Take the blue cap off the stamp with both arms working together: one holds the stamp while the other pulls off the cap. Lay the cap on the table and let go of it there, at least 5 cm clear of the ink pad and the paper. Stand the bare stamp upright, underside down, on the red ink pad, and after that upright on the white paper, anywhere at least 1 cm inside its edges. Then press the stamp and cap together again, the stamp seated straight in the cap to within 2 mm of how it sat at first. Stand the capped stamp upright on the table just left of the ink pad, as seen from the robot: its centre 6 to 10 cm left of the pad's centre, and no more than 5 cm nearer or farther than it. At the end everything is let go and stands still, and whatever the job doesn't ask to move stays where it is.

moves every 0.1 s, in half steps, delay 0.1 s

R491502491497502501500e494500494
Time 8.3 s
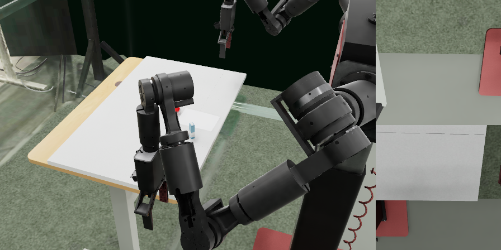C537 R540701635498600500532500595087e592669644 L480702415501600496535503594087e507673379

R469510460491502500500e480504475
R441516424484506500500e458506447
R416520387478510499500e440502422
R399520351477510496500e425494399
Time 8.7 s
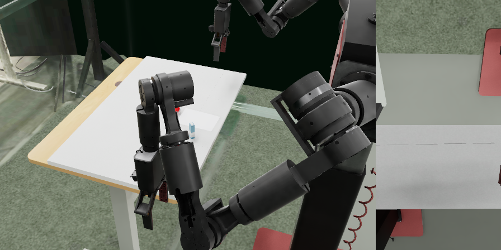C537 R531703627498600493538507592087e587669637 L480702415501600496535503594087e506673379

R393514318479506493500e416480379
R397508293484502491500e415466364
R410500277491496491500e421452354
R429492276501492494500e433440351
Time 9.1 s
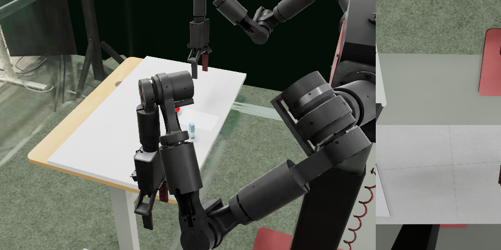C537 R510706591502598482545515588087e571665613 L480702415501600496535503594087e506673379

R449484285509490496500e449430353
R469478300515486501500e464426362
R482478333519484506500e480432379
R493478364521486507500e492438398
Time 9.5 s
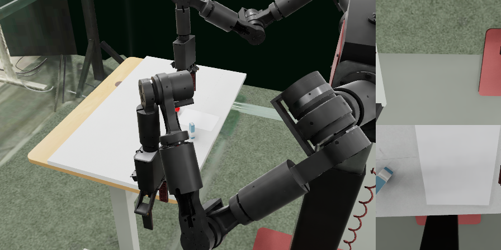C537 R499704551504599490542508591087e561652586 L480702415501600496535503594087e506673379

R499480402517488507500e499450422
R501488441511492506500e502472455
R503494470504496502500e502490480
R504500489
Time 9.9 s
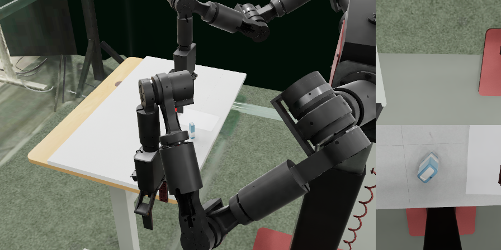C537 R498700535500600500536500593087e560642571 L480702415501600496535503594087e506673379

R504500493
R504500493
R504500493
R504502493
R503500495
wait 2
R501502498500502500500e503504499
R501508498502508501500e504506497
R505514496505518503500e506510494
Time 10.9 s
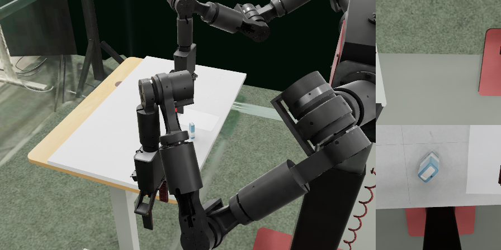C537 R498700534500600501536499593087e560642571 L480702415501600496535503594087e506673379

R507520495507526504500e509512491
R510524494508530502500e511514488
R513528493509534505500e513514484
R512528491510538508500e516518484
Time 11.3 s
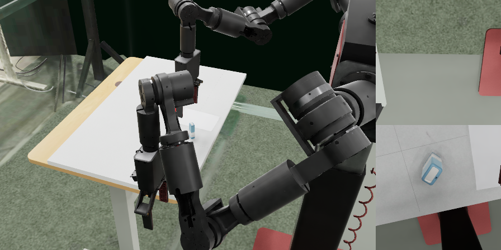C537 R499704533499600506556496583087e562645569 L480702415501600496535503594087e506673379

R512530491510540508500e515516481
R512528491510538508500e515514481
R512526491509538509500e516514484
R510522490506536510500e515514485
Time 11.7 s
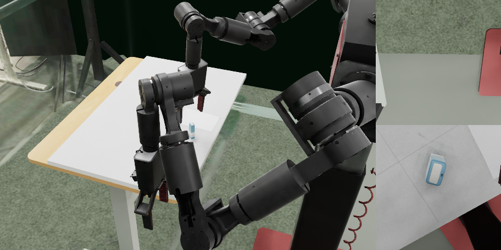C537 R502710532495599513579495561087e565648565 L480702415501600496535503594087e506673379

R510520490506530510500e514514487
R509516491504524509500e511510488
R507512492503518506500e509508491
R502506496503510504500e504502493
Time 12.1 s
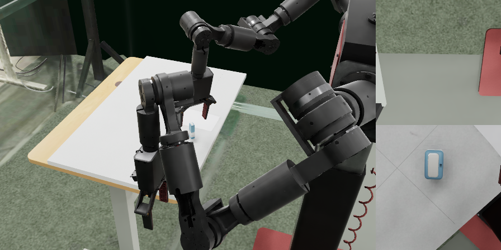C537 R503714530492598518591499542087e567650563 L480702415501600496535503594087e506673379

Re502500496
hold
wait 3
R499506502500500500492
R497512501500502500492
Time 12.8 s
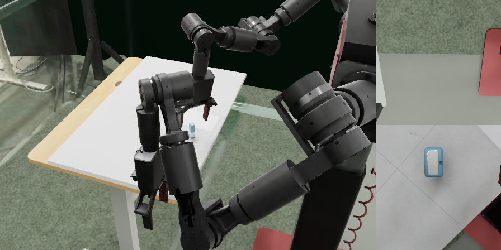C537 R504714530492598519592500540086e568651562 L480702415501600496535503594087e506673379

R497512501500502500484
R499508502500500500484e486492522
R500506500500500500484e483490527
R500506504501498498484
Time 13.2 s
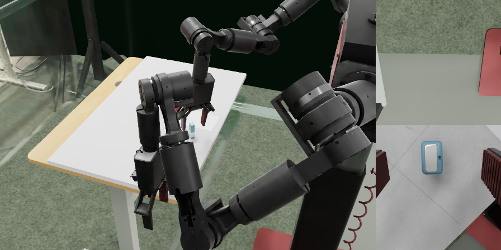C537 R504717529492598519592500539067e567651564 L480702415501600496535503594087e506673379

R499502502500498500484
R500500500500500500484
R500500500500500500484
R500500500500500500484
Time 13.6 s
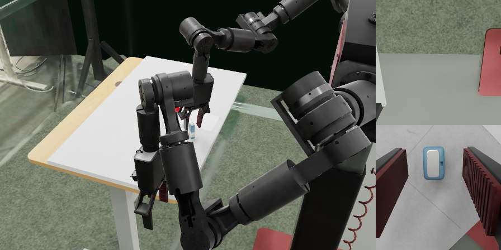C537 R504717530492598520592500539039e566650565 L480702415501600496535503594087e506673379

R500500500500500500484
R500500500500500500484
R500494500500494500487
R500490500500488500492
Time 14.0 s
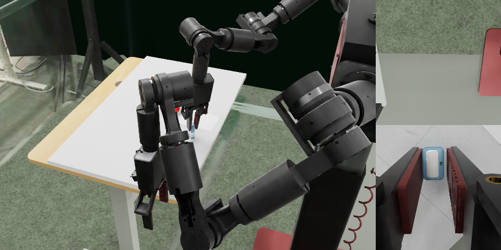C537 R504717530492598520592500540015e566650566 L480702415501600496535503594087e506673379

R496488500500476500500
R492490498500468500500e483492534
R490490497500466500500e482488538
R487490499500466500506
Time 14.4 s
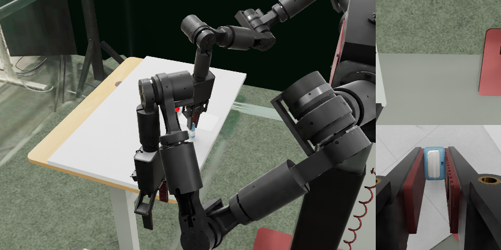C537 R503716529489598517582499557013e564649570 L480702415501600496535503594087e506673379

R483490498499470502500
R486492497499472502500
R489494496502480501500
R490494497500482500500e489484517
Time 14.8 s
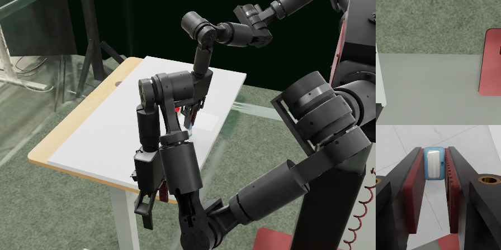C537 R500714528485598514568499574013e562648574 L480702415501600496535503594087e506673379

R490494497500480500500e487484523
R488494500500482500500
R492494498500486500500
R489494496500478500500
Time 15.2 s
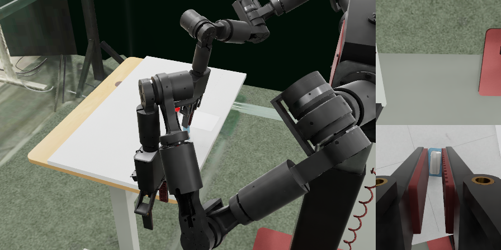C537 R498713527483598512558500582010e561646577 L480702415501600496535503594087e506673379

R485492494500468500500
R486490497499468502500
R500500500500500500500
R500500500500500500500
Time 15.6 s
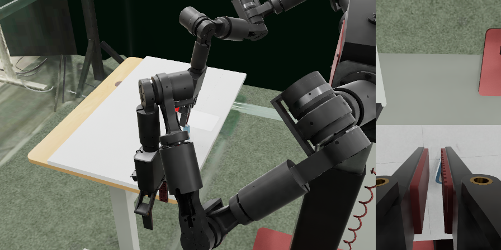C537 R496711527481598509540500592009e560645579 L480702415501600496535503594087e506673379

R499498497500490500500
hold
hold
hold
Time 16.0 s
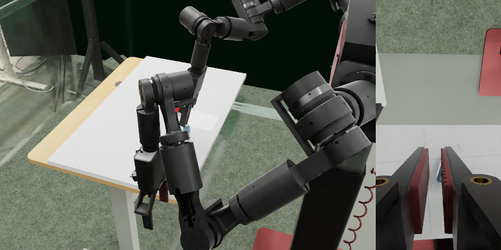C537 R496711526481598508539500592009e560645579 L480702415501600496535503594087e506673379

hold
R500500500500500500540
R500500500500500500540
R500500500500500500540
R500500500500500500540
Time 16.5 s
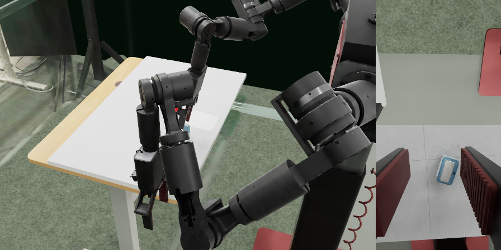C537 R496711526481598508539500592044e560645579 L480702415501600496535503594087e506673379

R500500500500500500534
R500500500500500500523
R500500500500500500509
hold
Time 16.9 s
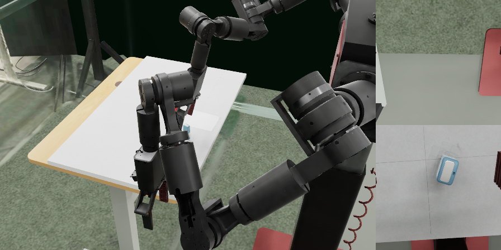C537 R496711526481598508539500592082e560645579 L480702415501600496535503594087e506673379

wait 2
R504504502500512500500e501500494
R510514508500536500500e505504482
R515522510500552500500e509508475
R515518506500542500500e507506479
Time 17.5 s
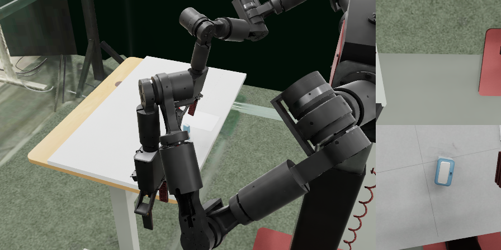C537 R496712528482598511556501583083e560645578 L480702415501600496535503594087e506673379

R511510501501516498500e504502489
R503502499
hold
hold
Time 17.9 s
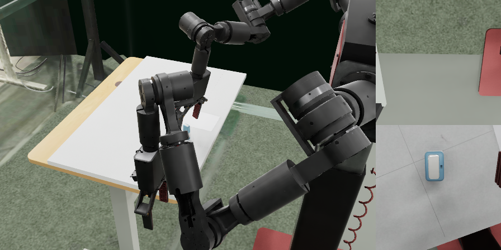C537 R498714528484598514566500575083e561646576 L480702415501600496535503594087e506673379

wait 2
R501506498500500500492
R502512496500498500492
R501510498500498500484
R500508500500500500484
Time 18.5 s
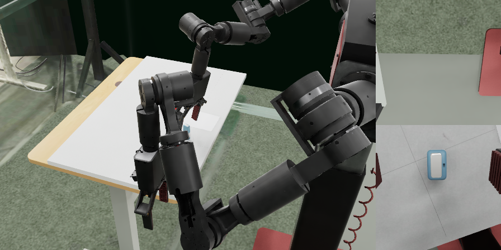C537 R498715528484598514565500576074e561646575 L480702415501600496535503594087e506673379

R500506500500500500484
R500506500500500500484
R500502500500500500484e493492508
R500500500500500500484e493490508
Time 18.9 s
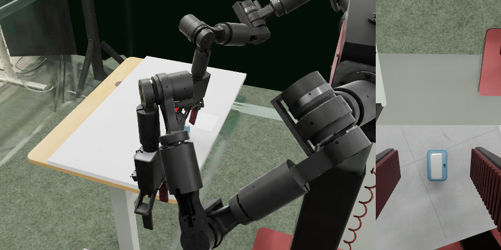C537 R498716528484598514565500576052e561646576 L480702415501600496535503594087e506673379

R502502501500500500484
R500500500500500500484
R500500500500500500484
R500500500500500500485
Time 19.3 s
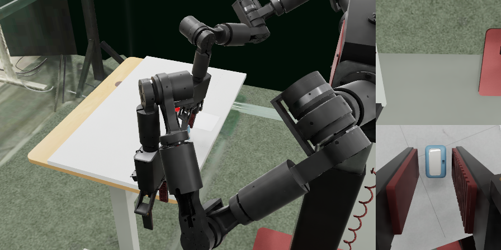C537 R499717527484598514565500576022e561646576 L480702415501600496535503594087e506673379

R500494500500494500490
R498488499500488500495
R490484501500478500500
R484482500500470500500
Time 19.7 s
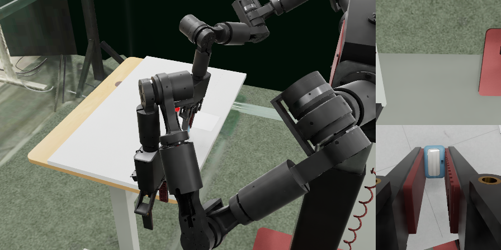C537 R498716528484598513560499580013e560645577 L480702415501600496535503594087e506673379

R479484500499472502506
R478484499499474502500
R479484500500474500500e489476517
R479484500500472500500e489476517
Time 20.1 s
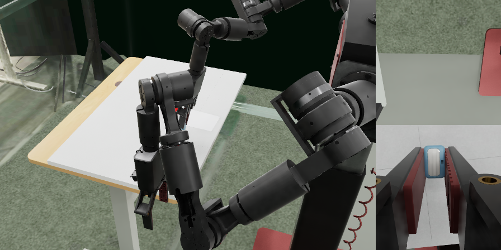C537 R494712527481598509541500591013e559643581 L480702415501600496535503594087e506673379

R480482503500470500500
R486482501500468500500
R493490501500482500500
hold
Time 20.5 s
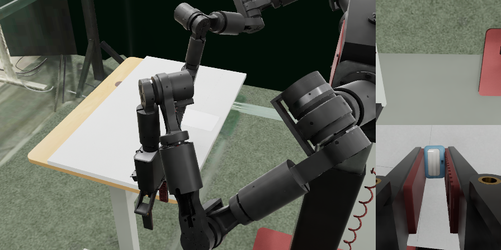C537 R491709527480598505520499598013e557640584 L480702415501600496535503594087e507673379

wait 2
L501502503e500500500
L502506513504506497500e504504502
L503512527509512496500e506508506
L505518544512518495500e510510508
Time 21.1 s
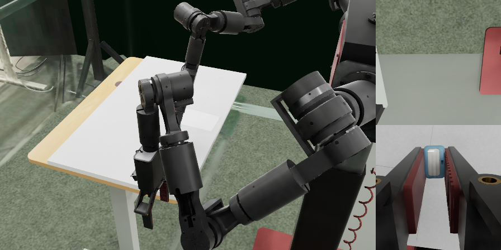C537 R491709527480598504519500598013e557640584 L480702417502600498538501592087e507673379

L510522556515522494500e510514510
L513526569520526493500e514516512
L516528579524530493500e517520514
L518530588527532492500e521522516
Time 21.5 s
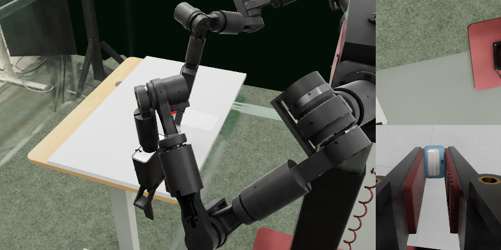C537 R491709527480598504519500598013e557640584 L482707429507599510555488583087e509676382

L519530597529536493500e522522519
L521528603532536495500e523524520
L523524608536536497500e528524520
L525520612538536501500e531526519
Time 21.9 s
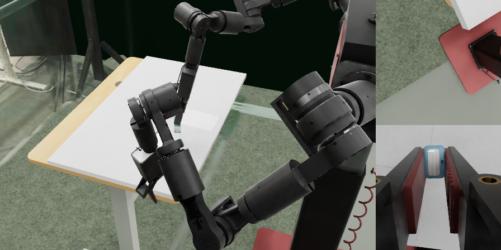C537 R491709527480598504519500598013e557640584 L486713450515595529574470560087e514681385

L524516614540534502500e532524520
L524514614541532504500e533524523
L521508612540530506500e535524524
L519506611542528507500e535522524
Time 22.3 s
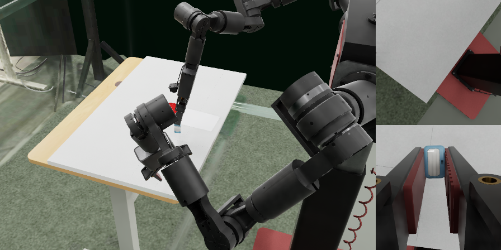C537 R491709527480598504519500598013e557640584 L490715474523583550588460527087e521686389

L517502605542524511500e537522520
L515500602541518513500e541522520
L510498594538516514500e539520521
L506498588538514514500e537518520
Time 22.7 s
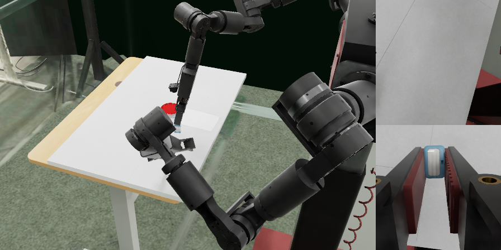C537 R491709527480598504519500598013e557640584 L492715494526570567594465501087e527690393

L503496582535510515500e536516518
L501498573533506516500e536514518
L498498565528504515500e534512517
L494500556524502515500e531510515
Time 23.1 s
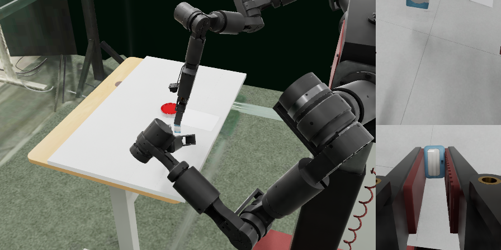C537 R491709527480598504519500598013e557640584 L493714513524552582597481483087e535693398

L494500549521500516500e529510514
L496500541518498512500e528508511
L496502532515498510500e522506510
L495504525511498509500e518504508
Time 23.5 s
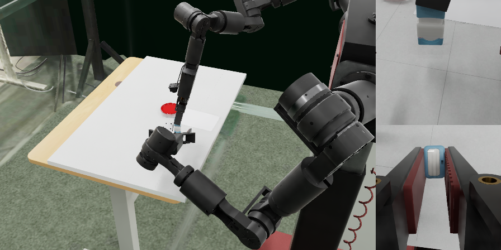C537 R491709527480598504519500598013e557640584 L491714522519542589598494481087e540695400

L498502517508500507500e512504507
L500500509e507502504
L498500504e504500500
hold
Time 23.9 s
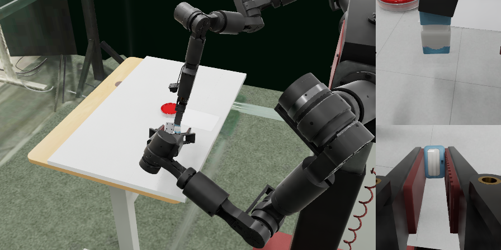C537 R491709527480598504519500598013e557640584 L491715525517538591598500481087e543696402

hold
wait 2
R499498502500500500490 L501502503502498501492
L502504505502500501492
L502504505500500500484e486496481
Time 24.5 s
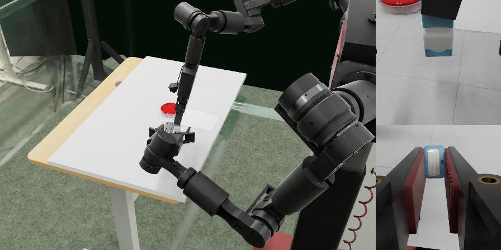C537 R491709527480598504519500598013e557640584 L491715526517537591598501482083e543696402

L500504504500500500484e480494473
L502506501498500499484
L501504503498500499484
L501502503500500500484
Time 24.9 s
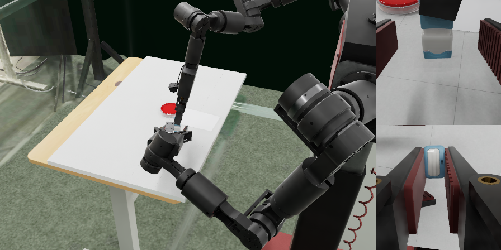C537 R491709527480598504519500598013e557640584 L491715527517537592598500482061e541695399

L499502502500500500484e486494481
L501504503500500500491e481494476
L500506500
L501504503
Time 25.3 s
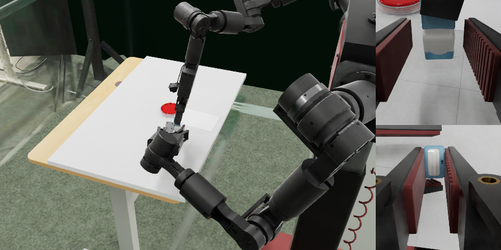C537 R491709527480598504519500598013e557640584 L490715527517537592598501482040e539694396

L501504503
L500504504e488494489
L500504504e485494485
L500504500
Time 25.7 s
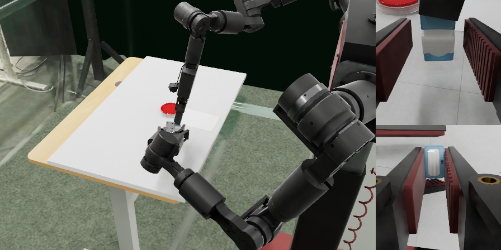C537 R491709527480598504519500598013e557640584 L491716528517537592598501482040e538694395

hold
hold
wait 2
L502502501500500500495
L502504501500500500495
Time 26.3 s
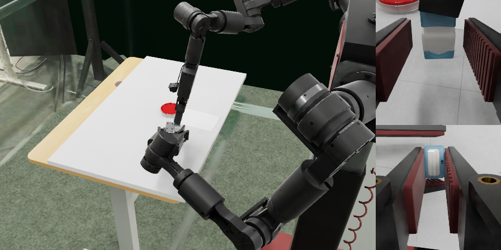C537 R491709527480598504519500598013e557640584 L491716528517537591598501482040e537693394

L501504498500500500494
L500502500500500500494
L500502500500500500495e493496492
L500500500500500500494e493496492
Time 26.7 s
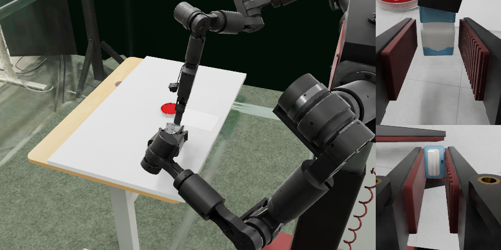C537 R491709527480598504519500598013e557640584 L491717528517537591598500482032e537693394

L498502499500500500494
L500500500500500500495
L502500501500500500494
L500500500500500500494
